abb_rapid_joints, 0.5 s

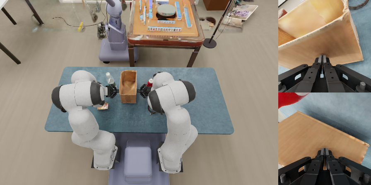R joints 44 17 -29 -142 113 125 -54, 472 8 108, 30 80 -52, -86 -1 -52, 1. L joints -9 8 18 -149 -92 129 145, 463 188 113, 39 -70 -60, -86 -4 -52, 1. Camera -185 -37 1224, 50 3 -87, 4 -100 -1
T_ROB_R: MoveAbsJ [44.2,17.3,-28.7,-142.2,113.0,125.2,-53.9], vmax, fine, tool0;
T_ROB_R: g_MoveTo 1.3;
T_ROB_L: MoveAbsJ [-9.0,8.2,18.1,-149.0,-92.5,129.0,145.3], vmax, fine, tool0;
T_ROB_L: g_MoveTo 1.3;

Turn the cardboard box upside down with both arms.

T_ROB_R: MoveAbsJ [40.2,7.2,-30.3,-142.9,98.3,112.0,-43.8], vmax, fine, tool0;
T_ROB_R: g_MoveTo 0.0;
T_ROB_L: MoveAbsJ [-5.2,1.5,20.8,-146.4,-77.8,107.5,133.4], vmax, fine, tool0;
T_ROB_L: g_MoveTo 0.0;
